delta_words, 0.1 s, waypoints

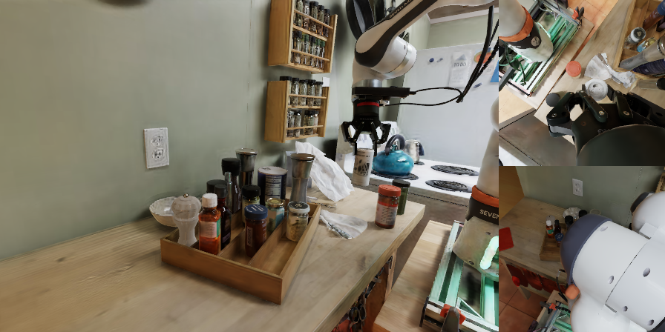R 354 128 743, -7 92 -38, -98 0 17, 52. Camera 327, 1 24 97, 100 -3 0

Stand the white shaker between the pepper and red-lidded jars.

R right 24 down 12 away 9 tipaway 1 close 40
